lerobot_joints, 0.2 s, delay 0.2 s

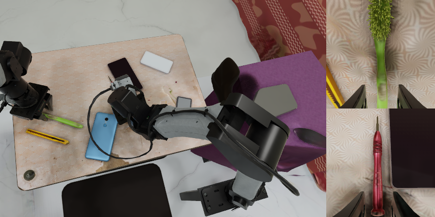R joints 44 112 55 7 20 21, 364 -38 20, 67 17 -72, 26 -96 1, 28. L joints -12 124 91 -63 11 -71, 364 198 27, -14 -16 -98, 86 -51 -4, 33. Camera 62 1 728, 33 -21 -92, -25 -96 14
{"right_j1.pos": 43.9, "right_j2.pos": 112.1, "right_j3.pos": 54.7, "right_j4.pos": 7.2, "right_j5.pos": 19.9, "right_j6.pos": 21.2, "right_grip.pos": 29, "left_j1.pos": -12.2, "left_j2.pos": 123.5, "left_j3.pos": 91.0, "left_j4.pos": -63.5, "left_j5.pos": 11.0, "left_j6.pos": -71.4, "left_grip.pos": 34}

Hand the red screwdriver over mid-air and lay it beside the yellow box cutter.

{"right_j1.pos": 43.7, "right_j2.pos": 112.9, "right_j3.pos": 54.5, "right_j4.pos": 8.7, "right_j5.pos": 19.0, "right_j6.pos": 20.2, "right_grip.pos": 29, "left_j1.pos": -12.3, "left_j2.pos": 120.0, "left_j3.pos": 96.7, "left_j4.pos": -71.8, "left_j5.pos": 11.1, "left_j6.pos": -72.0, "left_grip.pos": 35}
